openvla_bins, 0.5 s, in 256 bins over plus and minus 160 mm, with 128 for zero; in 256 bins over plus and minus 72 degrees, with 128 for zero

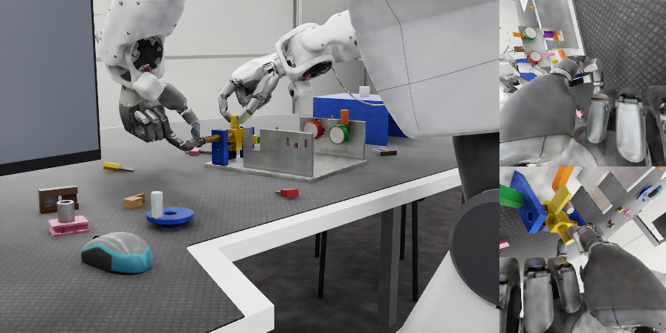R -31 -98 1269, -30 93 -22, 79 12 -60, 14, tips -48 -85 193, -47 -107 193, -28 -79 94, -8 -80 88, 11 -86 81. L -108 -48 1176, 76 65 -2, -55 66 52, 12, tips -45 88 187, -46 112 189, -26 85 90, -5 87 85, 13 92 75. Camera 251, 0 -98 -20

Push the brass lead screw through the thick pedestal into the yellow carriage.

128 128 128 128 128 128 5 128 128 128 128 128 128 128 128 128 128 128 128 128 128 128 132 127 133 128 128 128 0 128 128 128 128 128 128 128 128 128 128 128 128 128 128 128
